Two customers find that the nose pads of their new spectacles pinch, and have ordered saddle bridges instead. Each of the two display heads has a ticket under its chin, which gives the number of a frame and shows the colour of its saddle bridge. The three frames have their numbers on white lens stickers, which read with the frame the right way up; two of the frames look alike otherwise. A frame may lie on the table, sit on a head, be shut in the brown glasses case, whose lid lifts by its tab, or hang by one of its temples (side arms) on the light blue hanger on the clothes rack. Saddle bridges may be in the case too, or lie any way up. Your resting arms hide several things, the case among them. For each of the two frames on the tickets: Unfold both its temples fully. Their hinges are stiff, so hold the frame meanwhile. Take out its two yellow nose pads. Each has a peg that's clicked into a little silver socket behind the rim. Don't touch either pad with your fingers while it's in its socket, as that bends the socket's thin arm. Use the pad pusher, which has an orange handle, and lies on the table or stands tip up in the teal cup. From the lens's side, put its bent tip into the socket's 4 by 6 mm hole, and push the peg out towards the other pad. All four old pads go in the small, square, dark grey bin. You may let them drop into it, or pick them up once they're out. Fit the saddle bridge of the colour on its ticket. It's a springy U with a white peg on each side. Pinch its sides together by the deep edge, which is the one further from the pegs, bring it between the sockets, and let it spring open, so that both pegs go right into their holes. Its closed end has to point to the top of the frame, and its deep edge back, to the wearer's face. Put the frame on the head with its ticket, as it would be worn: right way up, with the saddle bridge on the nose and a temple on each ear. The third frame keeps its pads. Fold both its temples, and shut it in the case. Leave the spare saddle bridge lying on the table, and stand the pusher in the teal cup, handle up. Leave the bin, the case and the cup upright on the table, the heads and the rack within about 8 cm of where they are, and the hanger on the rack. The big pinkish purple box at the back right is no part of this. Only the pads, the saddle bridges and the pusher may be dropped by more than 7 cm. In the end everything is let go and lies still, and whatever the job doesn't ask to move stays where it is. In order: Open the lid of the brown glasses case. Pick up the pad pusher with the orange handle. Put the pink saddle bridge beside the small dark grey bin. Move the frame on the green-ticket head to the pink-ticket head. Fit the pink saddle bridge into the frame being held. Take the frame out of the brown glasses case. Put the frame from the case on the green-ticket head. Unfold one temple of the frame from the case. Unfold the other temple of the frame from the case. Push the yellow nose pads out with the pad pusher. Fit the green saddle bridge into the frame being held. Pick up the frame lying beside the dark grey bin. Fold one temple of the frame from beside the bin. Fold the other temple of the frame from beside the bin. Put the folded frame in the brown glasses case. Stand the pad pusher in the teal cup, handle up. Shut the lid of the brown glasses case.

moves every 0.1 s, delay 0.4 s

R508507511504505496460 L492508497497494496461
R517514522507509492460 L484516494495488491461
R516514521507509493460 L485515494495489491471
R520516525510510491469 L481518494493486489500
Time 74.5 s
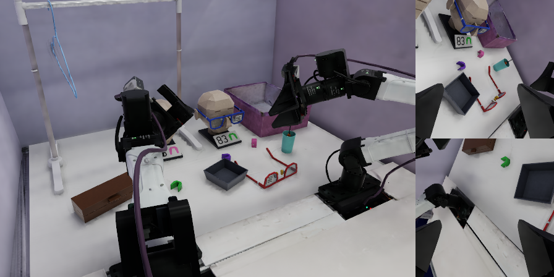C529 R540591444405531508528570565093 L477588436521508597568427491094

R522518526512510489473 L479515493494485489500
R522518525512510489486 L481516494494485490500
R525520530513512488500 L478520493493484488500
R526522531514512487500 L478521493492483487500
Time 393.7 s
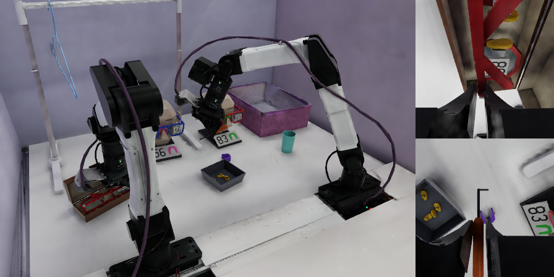C529 R502621477465593508495490599013 L439646435492599508427489567010

R560480511502492479490 L502500499500500500506
R560483512503492479490
R561485513503492479490
R557487511503492481490
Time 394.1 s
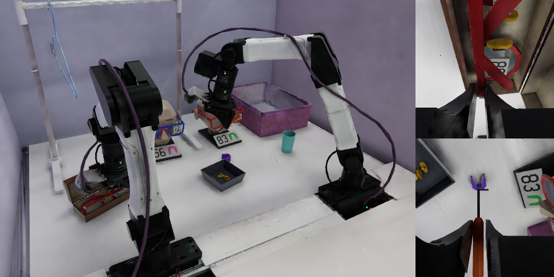C529 R515617481481598508487489599013 L439647435493599507427490568019

R561490511502492479490
R563492511502492478490
R559492510502492479490
R561492511502492478490
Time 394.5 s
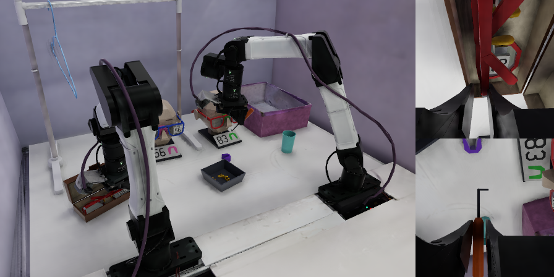C529 R528617485498599511479489597013 L440647434493600507427490568017

R561490511502491477490
R558490511502492478490
R560489511502492477490
R558489511501492478490
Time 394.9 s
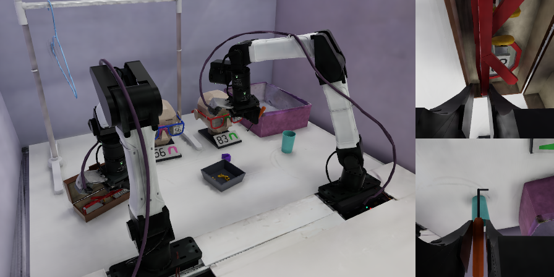C529 R541618489513598514472490596013 L440647434493600507427490568017

R556488510501492478490
R544486507501493483490
R538486506501494485490
R535486505500494486490
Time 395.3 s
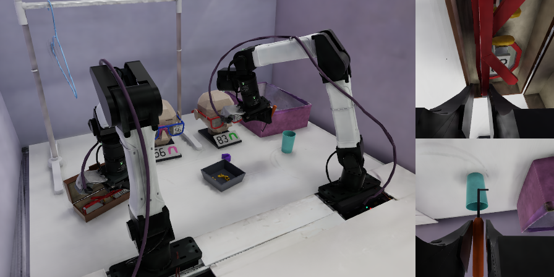C529 R554620493529594517466493594013 L440647434493600507427490568017

R534487505500495487490
R532487504500496488490
R528487504500496489490
R525487503500496490490
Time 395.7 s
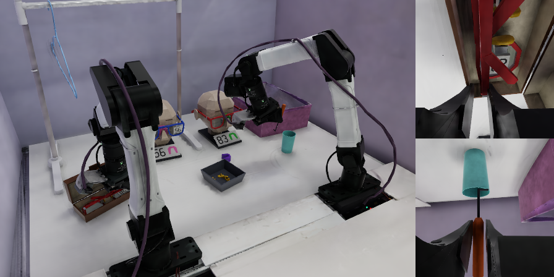C529 R563620495540590521461496592013 L440647434493599507427490568017

R524487503500496491490
R524487502499497491490
R524487502499497491490
R521486501499497492490
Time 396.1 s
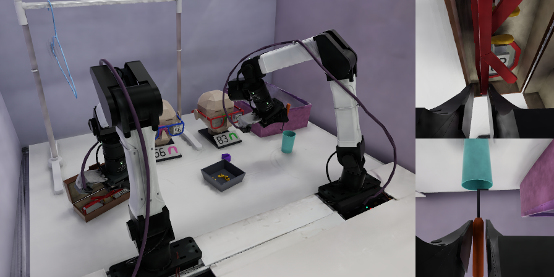C529 R568621497545586522458498591013 L440647434493599507427490568017

R519487500499498493490
R516486499499498494490
R515486499499498494490
R515486498499498494490
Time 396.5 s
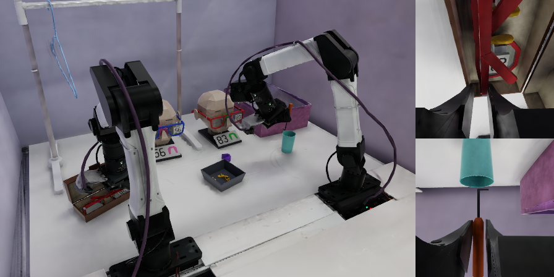C529 R571621498548585524457499590013 L440647434493599507427490568017

R515486498498499494490
R514487497498499495490
R512490497498499495490
R508494497498499496490
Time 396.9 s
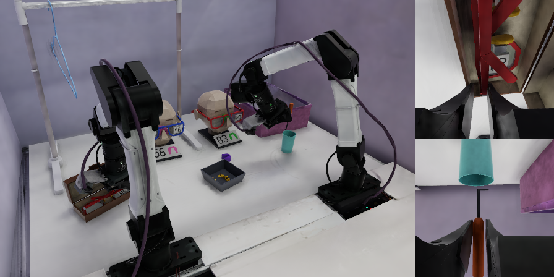C529 R571621498548584525456499590013 L440647434493599507427490568017

R504498497498500497490
R502501498
hold
R499502500
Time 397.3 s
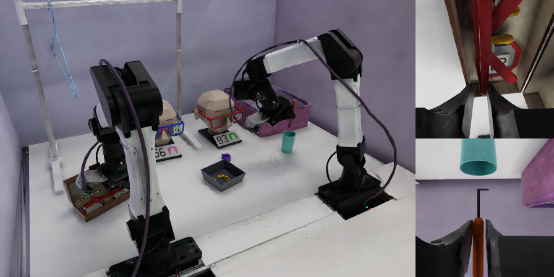C529 R574617498551583525455500590013 L440647434493599507427490568017

R498502500
R498502500
R498502500
R498502500
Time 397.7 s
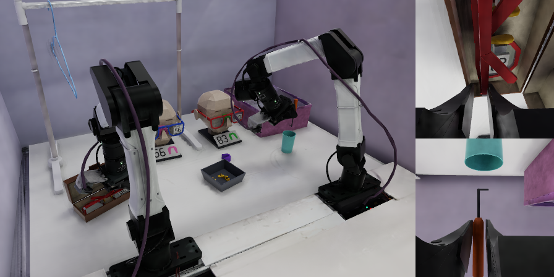C529 R575617498552582524455502589013 L440647434493599507427490568017

R498502500
R498502500
R499502500
R499502501
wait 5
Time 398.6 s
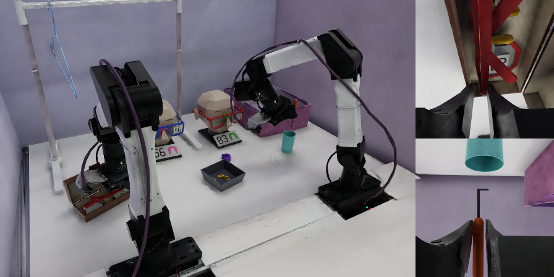C529 R575617498553582524455503589013 L440647434493599507427490568017

R498505501 L500492499
R498509501 L501484498
R498514501 L502476497
R499517501 L502471497
R500520500 L501468498
R502521499 L501469498
R502522499 L495469495498500499509
R502522498 L488469493497500498509
R501522498 L477467491497500498508
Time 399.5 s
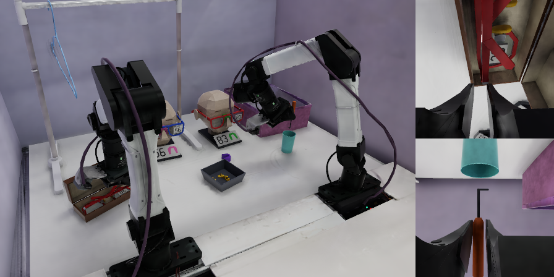C529 R574620499552582524456502590013 L440640434492599509427488567017

R501522498 L469466488496500497500
R501517498 L476476489496501497500
R501515498 L478480488495502495500
R501514498 L479483487494503494500
